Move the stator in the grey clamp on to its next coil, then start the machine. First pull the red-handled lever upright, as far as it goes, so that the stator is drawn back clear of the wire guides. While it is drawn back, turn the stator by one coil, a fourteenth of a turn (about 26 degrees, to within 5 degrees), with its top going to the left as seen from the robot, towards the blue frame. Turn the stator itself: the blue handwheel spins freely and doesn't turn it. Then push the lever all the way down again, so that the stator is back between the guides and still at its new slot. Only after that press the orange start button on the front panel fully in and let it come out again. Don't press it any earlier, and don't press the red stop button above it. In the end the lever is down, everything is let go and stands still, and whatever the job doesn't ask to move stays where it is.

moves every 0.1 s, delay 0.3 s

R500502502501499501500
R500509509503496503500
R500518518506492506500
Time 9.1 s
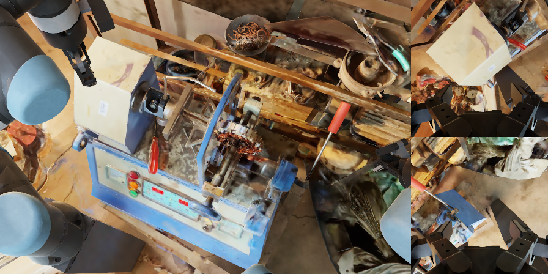C571 R581668282500600501540501409085 L437670346496600499543501410085

R500529528509488509500
R499536535513485511500
R498540540517483512500
R498542542521481512500
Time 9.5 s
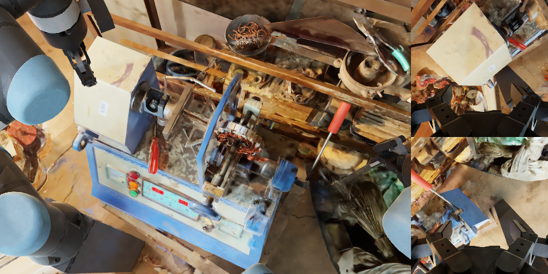C571 R581672286495600506546508412085 L437670346496600499543501410085

R498541543524480510500
R498539541527479509500
R497534539529480507500
R497529535530482505500
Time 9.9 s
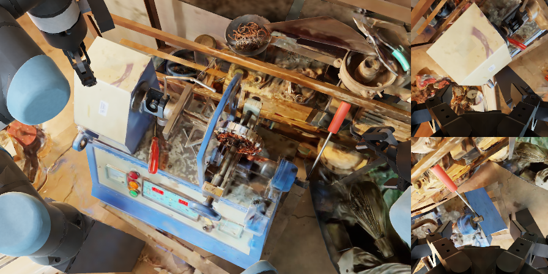C571 R581683299481596522559529425085 L437670346496600499543501410085

R497524531531485502500
R498518526530487500500
R498513520529489498500
R498508515525492497500
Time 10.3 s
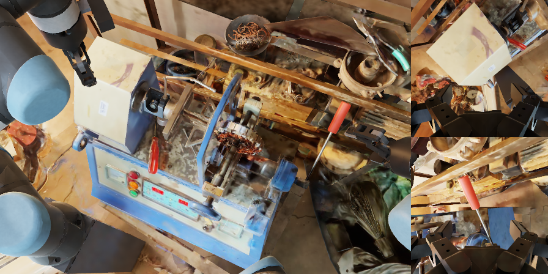C571 R580695314464580548571556458085 L437670346496600499543501410085

R498505510521494497500
R499503507516496498500
R499502503510498499500
R499502501504500500500
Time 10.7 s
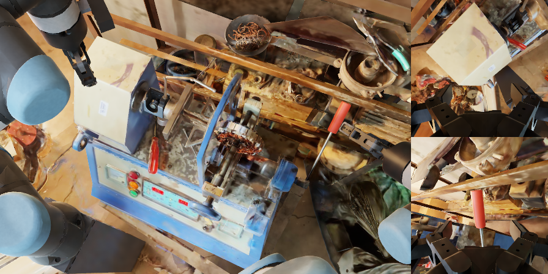C571 R580700323457558569577563495085 L437670346496600499543501410085

R499502499
R499503499
R499503499
R499502499
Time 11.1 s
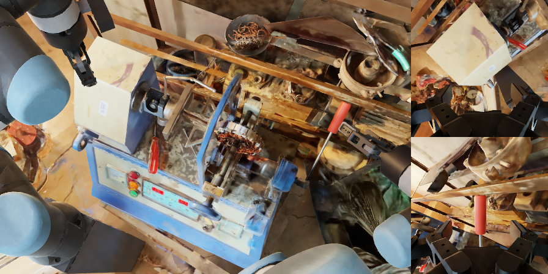C571 R580700324457550575579562504085 L437670346496600499543501410085

hold
hold
hold
hold
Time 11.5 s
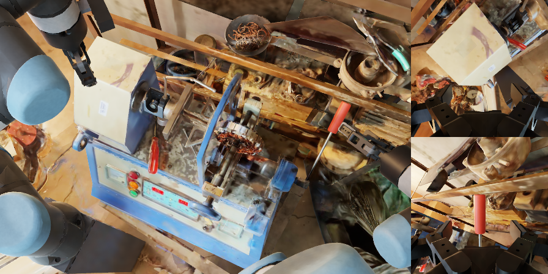C571 R580701324457550575578562504085 L437670346496600499543501410085

R498502504500500500460
R495505508500500499460
R492507511500499500460
R491508512500499500473
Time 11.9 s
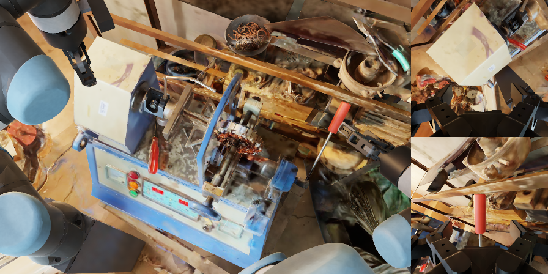C571 R580701324457550575578562504085 L437670346496600499543501410085

R492509512500500500488
R492509513
R492508511500500500486
R492507511500499501486
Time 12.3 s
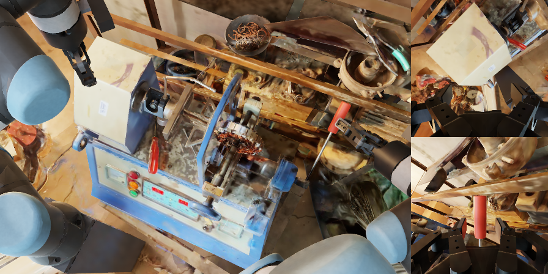C571 R578703327456550575578562504044 L437670346496600499543501410085

R494504508500499500487
R494502506
R495496502500498498500
R495493499500496497500
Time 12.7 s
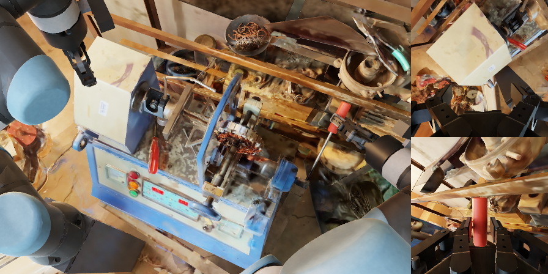C571 R575706332457550575579562504028 L437670346496600499543501410085

R495488495500494495500
R495487493500493495500
R494486491500493495500
R494486491500492495500
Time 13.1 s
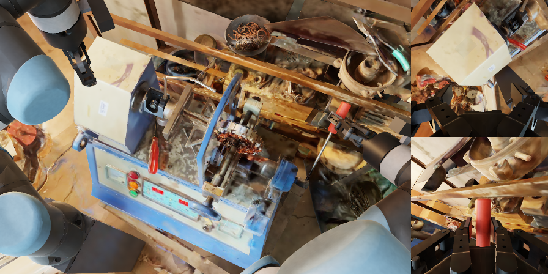C571 R574705332456552573580560506028 L437670346496600499543501410085

R494486490500492494500
R494487490500492494500
R494487490500492494500
R493488489500492495500
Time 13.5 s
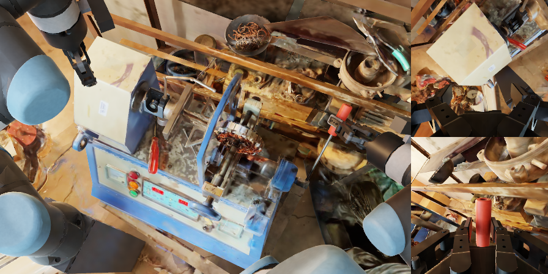C571 R573701329453554570582555512028 L437670346496600499543501410085

R493488488501491495500
R493489488501491495500
R493489488501491494500
R493490488501491494500
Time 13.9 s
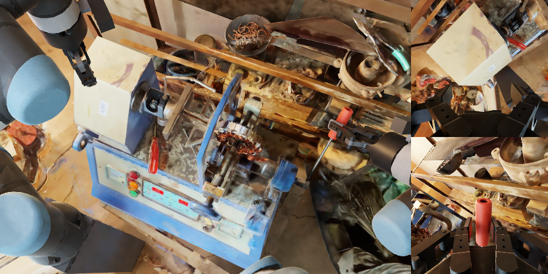C571 R571697325451558565585549520028 L437670346496600499543501410085

R495493492501494496500
R495493492501494497500
R494493490501493496500
R495493491501494496500
